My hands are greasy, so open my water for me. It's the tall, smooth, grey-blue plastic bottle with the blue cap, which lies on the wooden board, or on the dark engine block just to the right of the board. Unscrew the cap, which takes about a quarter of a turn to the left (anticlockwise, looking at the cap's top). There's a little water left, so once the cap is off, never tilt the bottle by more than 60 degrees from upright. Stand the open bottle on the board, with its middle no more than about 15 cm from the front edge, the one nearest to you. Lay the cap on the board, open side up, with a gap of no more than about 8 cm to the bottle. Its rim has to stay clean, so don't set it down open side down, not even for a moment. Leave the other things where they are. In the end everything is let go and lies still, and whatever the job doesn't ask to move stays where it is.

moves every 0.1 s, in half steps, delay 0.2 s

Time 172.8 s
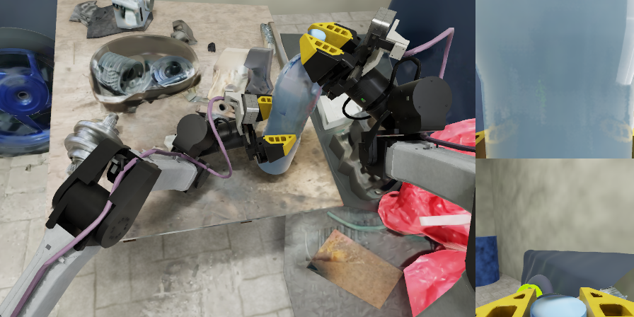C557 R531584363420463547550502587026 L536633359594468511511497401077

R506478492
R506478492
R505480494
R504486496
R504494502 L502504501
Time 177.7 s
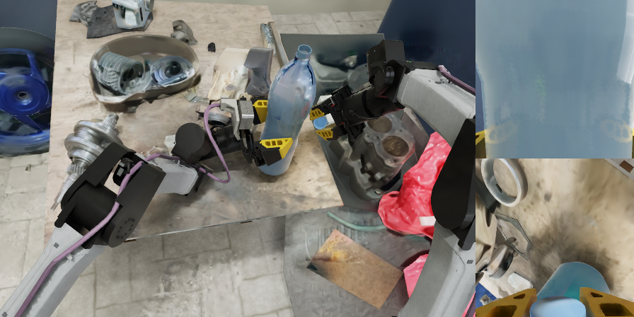C557 R555653371449583523552551431026 L535636360593464512512500401077

R489548411435506501490 L500506500
R486544408435506501490 L500508500
R486540412435506501490 L503508499
R486530430448504501490 L501508498
R483534440456502502490 L500508500
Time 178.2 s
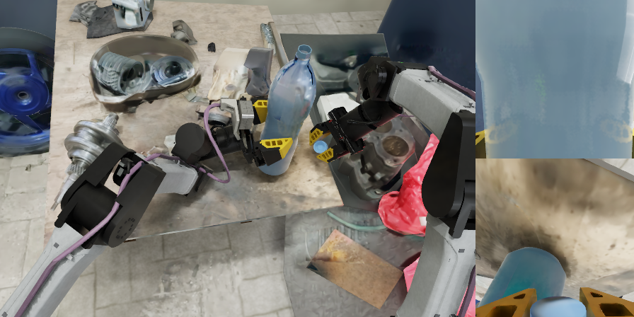C557 R555660359451587497548524416026 L535636360593464512512500401077

R482536448463500502490 L500506500
R481540454465500502490 L502506501
R480540456468498502490 L502506501
R481534459471498503490 L502506501
R481528466479498503490 L502506501
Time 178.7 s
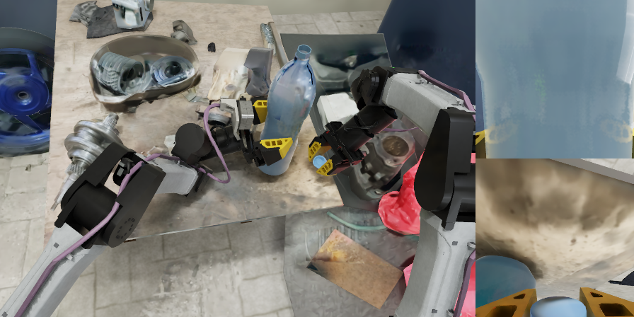C557 R555665352452586482546508412026 L535636360592464512512500401077

R483528471480498503490 L502506501
R483534471482498504490 L499504502
R482538473482498504490 L500504500
R482540473483498503490
R483534476485498503490
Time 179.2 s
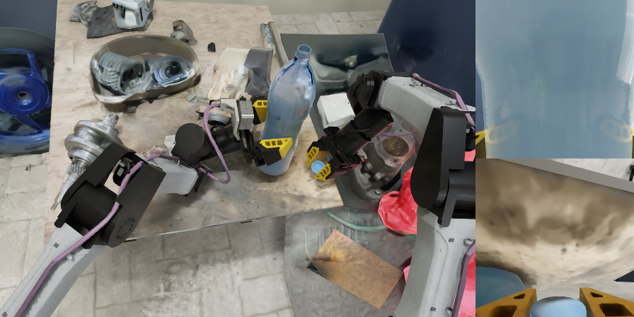C557 R555667350452585479546504411026 L535636360592464512513500401077

R482528478487498504490
R482524478487498504490
R482522478487498504490
R483520476485498503490
R483520476485498503490
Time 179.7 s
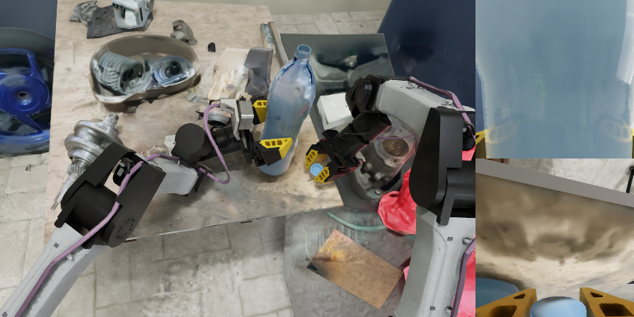C557 R555669350452585479546503411026 L535636360592464512513500401077

R485516477487498504490
R489508481488498505490
R492500489493500505490
R496496496
R497494501
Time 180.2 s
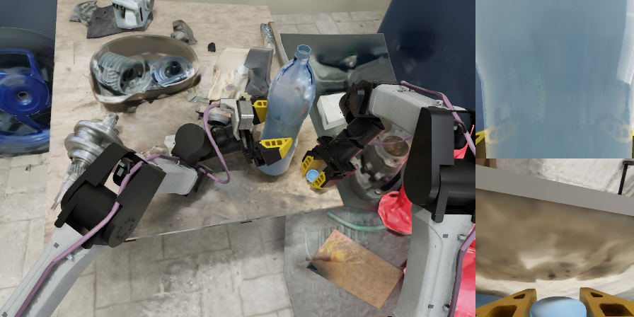C557 R554673348452584473547499412026 L535636360592464512513500401077

R499494502
R500496504
R500498504
R502498505
R502498505
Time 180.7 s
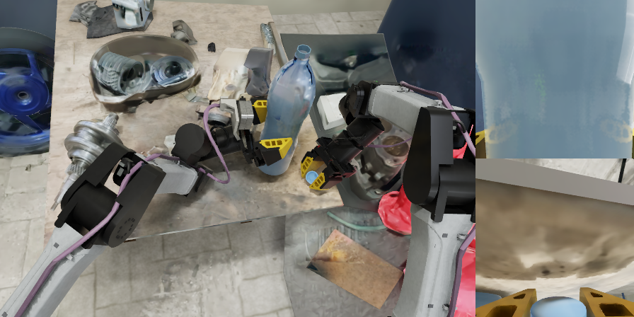C557 R553672347450582472546498411026 L535636360592464512513500401077

R502498505
R500498504
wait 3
R502500501501500498522 L500504500500500500518
R502500501501500498522 L500504500500500500518
R502500501501500498515 L500500500501500498513
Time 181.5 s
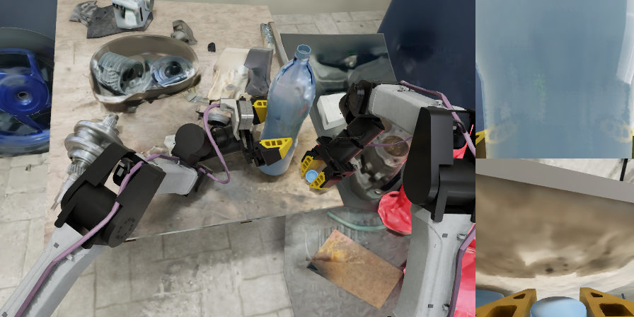C557 R553672347450582472547498412029 L535636360593464512513499401079

L496460498512498490500
L495426497521498486500
L495422497522498484500
R505472503 L478422495522498488500
R509444505 L460424491519498494500
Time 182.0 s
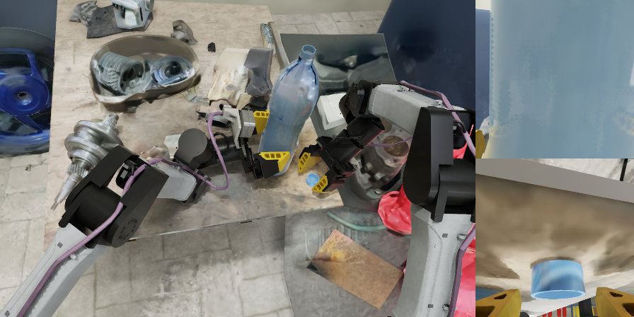C557 R553672347450582472547498412047 L536647360595472514511490401093

R512416506 L444436487514498503500
R515400501 L428446491512498508500
R516398495 L427456494511498510500
R517408488 L440468494509500509500
R515434483 L449476490508502511500
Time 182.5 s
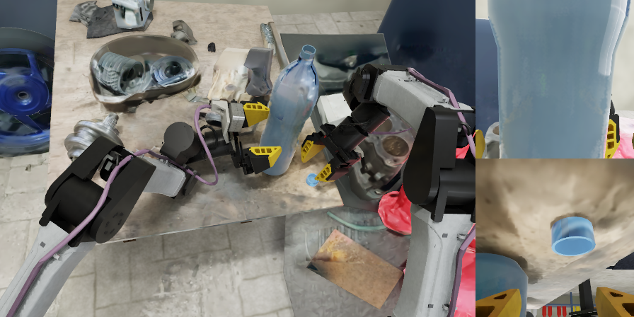C557 R553663350451583473547499412047 L528639358595472513512494401093

R514456482 L457480487506502510500
R513472484 L460482486505502512500
R512476490 L463480493504500509500
R510478494 L467482494504500509500
R511478496 L473486495504500506500
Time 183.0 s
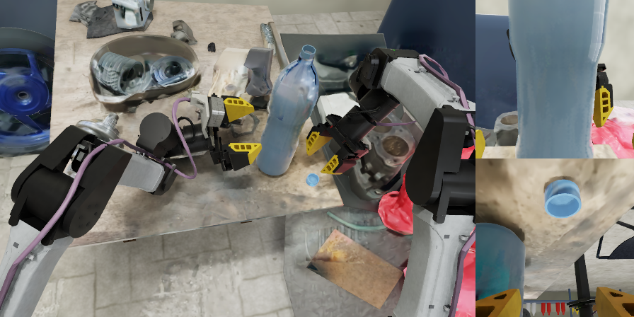C557 R554656349451582471547497412047 L519636357597478513512496401093

R508480497 L476490495503500508500
R506484496 L476490495504500506500
R503494499 L475488496504500506500
L477486497504500506500
R500504500 L481488497
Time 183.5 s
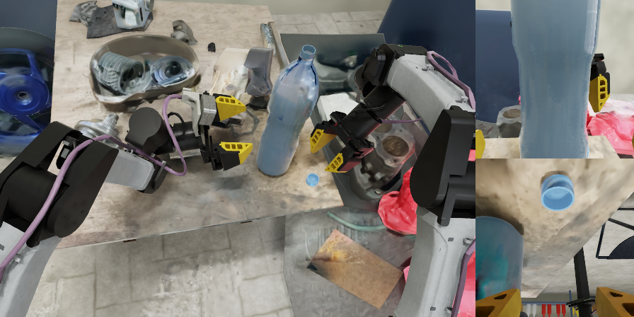C557 R555653349451583473547498412047 L515636356597482513512496401093

R500504500 L488490496
R500504500 L492490498
R500504500 L492492498
R500504500 L492490498
R500504500 L492490498
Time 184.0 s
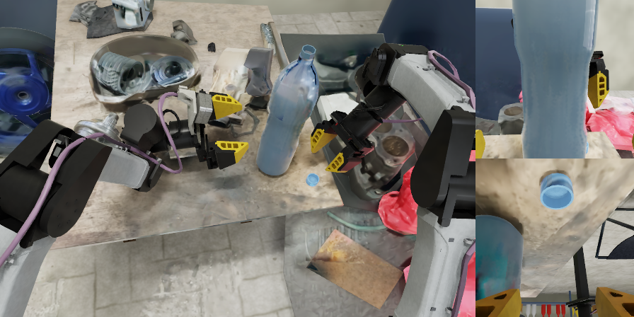C557 R555652349451583473547499412047 L513635356598483512512497401093

R500504500 L494490499
L495492502
R500504500
R500504500
hold
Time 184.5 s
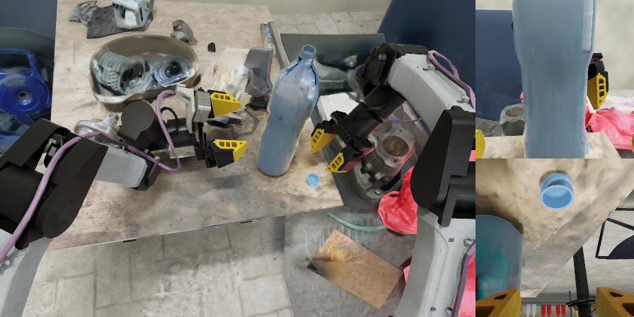C557 R555652349451583473547499412047 L512634356598484512512498401093

hold
hold
hold
hold
hold
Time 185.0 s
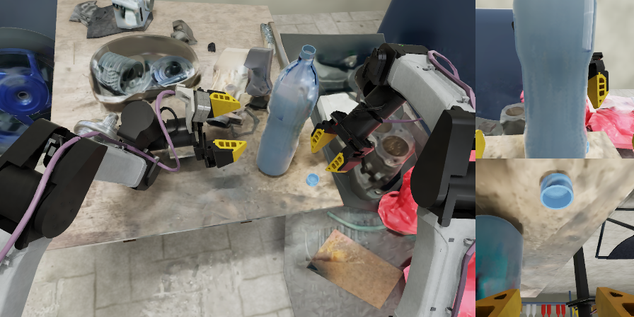C557 R555652349451583473547499412047 L512634356598484512512498401093

hold
hold
hold
hold
hold
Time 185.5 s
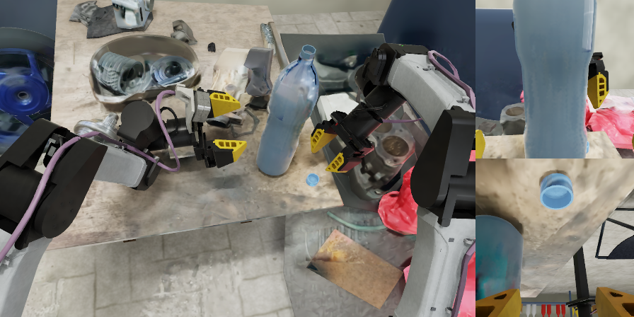C557 R555652349451583472547498412047 L512634356598484512512498401093

hold
hold
hold
hold
hold
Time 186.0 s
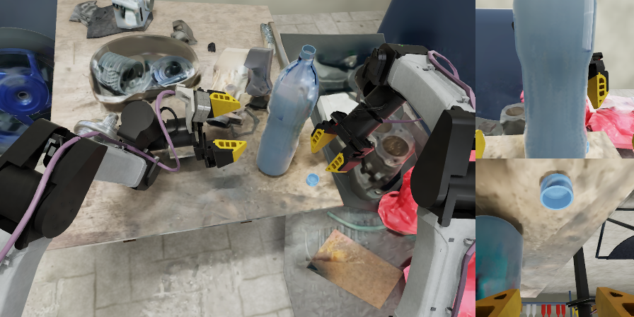C557 R555653349451583473547499412047 L512634356598484512512498401093

done
